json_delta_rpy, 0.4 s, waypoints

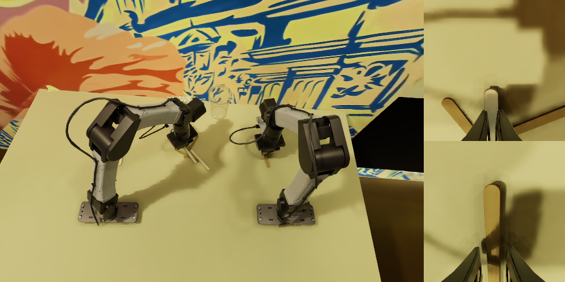R 248 -262 20, -6 -1 -100, 18 -98 0, 22. L 269 65 17, -1 1 -100, 58 -81 -2, 8. Camera -192 -32 925, 47 -2 -88, 1 -100 2

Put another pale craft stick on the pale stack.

{"right": {"position": {"x": 13.5, "y": 2.9, "z": 23.0}, "rotation": {"roll": 0.9, "pitch": -5.3, "yaw": -0.1}, "grip": 0.24}, "left": {"position": {"x": 8.9, "y": -7.2, "z": 26.6}, "rotation": {"roll": -2.9, "pitch": -3.4, "yaw": 0.1}, "grip": 0.07}}
